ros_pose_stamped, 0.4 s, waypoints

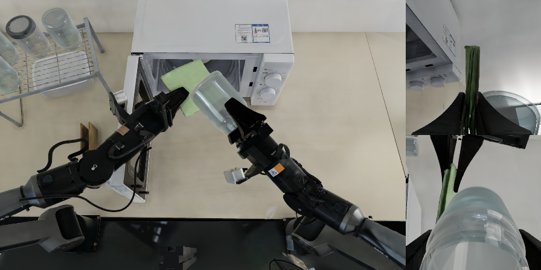R 207 -86 366, 69 67 27, -22 -15 96, 74. L 250 8 358, 75 -64 -14, -6 -28 96, 7. Camera -47 -48 866, 38 2 -93, 1 -100 -2
right_pose: {position: {x: 0.2068, y: -0.0864, z: 0.3663}, orientation: {x: 0.222, y: 0.562, z: 0.726, w: 0.327}}
right_gripper: {position: 0.0742}
left_pose: {position: {x: 0.2496, y: 0.0084, z: 0.3582}, orientation: {x: 0.721, y: 0.226, z: 0.347, w: 0.555}}
left_gripper: {position: 0.0074}

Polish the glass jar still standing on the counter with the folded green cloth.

right_pose: {position: {x: 0.2085, y: -0.0888, z: 0.3659}, orientation: {x: 0.399, y: 0.454, z: 0.794, w: 0.068}}
right_gripper: {position: 0.0332}
left_pose: {position: {x: 0.2496, y: 0.0084, z: 0.3574}, orientation: {x: 0.717, y: 0.228, z: 0.343, w: 0.562}}
left_gripper: {position: 0.0000}
